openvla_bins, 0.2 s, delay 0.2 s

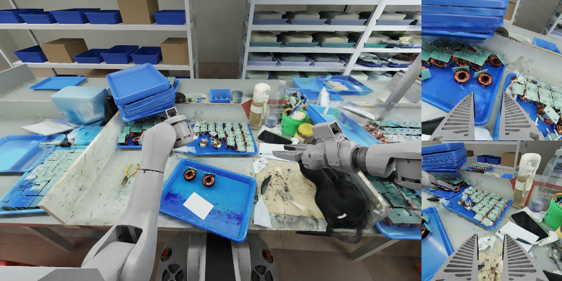R 266 38 637, -41 -2 91, 86 -34 38, 53. L -145 -30 815, -16 -1 99, 93 -35 15, 59. Base. Camera 580, 0 -75 -66

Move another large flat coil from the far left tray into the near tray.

128 128 128 128 128 128 115 129 127 133 127 127 125 128 128 128 128
